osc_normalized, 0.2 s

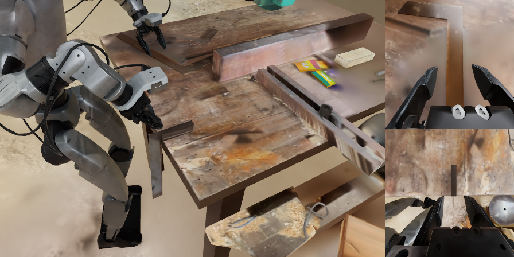R 278 -271 70, 54 19 -82, 32 -95 -1, 38. L 294 142 24, 40 -48 -78, -77 -63 -1, 61. Camera 296 -749 497, 10 71 -70, 99 -13 1

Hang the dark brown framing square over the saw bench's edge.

[0.000, 0.000, 0.000, 0.000, 0.000, 0.000, 0.05, -0.005, 0.001, -0.015, 0.000, 0.000, 0.000, -0.52]
